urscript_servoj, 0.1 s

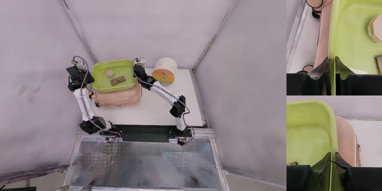R joints 51 117 119 -18 34 22, 437 95 322, 94 27 -23, 22 -95 -22, 4. L joints 28 77 93 -49 16 -1, 340 430 334, 84 13 -53, 26 -95 17, 3. Camera -165 19 969, 49 1 -87, 2 -100 0
servoj([0.8869, 2.0420, 2.0699, -0.3139, 0.5849, 0.3849]) # right
rq_move(245) # right
servoj([0.4839, 1.3461, 1.6145, -0.8547, 0.2769, -0.0232]) # left
rq_move(246) # left

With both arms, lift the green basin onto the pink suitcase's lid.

servoj([0.8933, 2.0297, 2.0261, -0.3183, 0.6266, 0.3947]) # right
rq_move(255) # right
servoj([0.4865, 1.4057, 1.5782, -0.8075, 0.3522, -0.0182]) # left
rq_move(255) # left
